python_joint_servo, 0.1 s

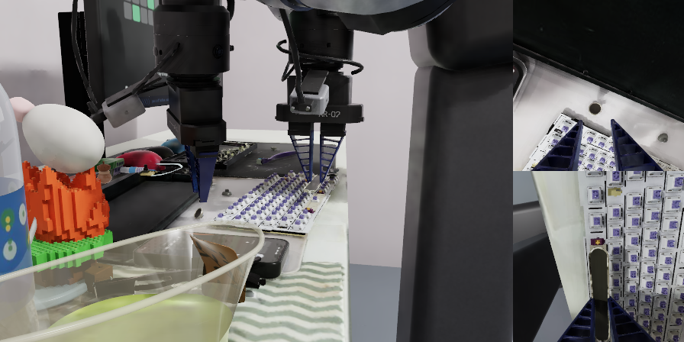R joints -65 -14 85 -109 -51 90 -62, 154 38 44, 0 5 -100, 99 -12 -1, 15. L joints -25 32 -30 -109 40 95 13, 304 130 39, 8 -13 -99, 52 -84 15, 32. Camera 124 675 184, 18 -96 -20, -98 -18 0
right.servo_j([-1.132, -0.242, 1.488, -1.904, -0.897, 1.570, -1.090])
right.gripper.move(0.015)
left.servo_j([-0.431, 0.563, -0.526, -1.910, 0.692, 1.651, 0.219])
left.gripper.move(0.032)

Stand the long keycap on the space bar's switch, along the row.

right.servo_j([-1.131, -0.241, 1.492, -1.901, -0.892, 1.568, -1.089])
right.gripper.move(0.009)
left.servo_j([-0.434, 0.561, -0.530, -1.907, 0.692, 1.649, 0.216])
left.gripper.move(0.031)
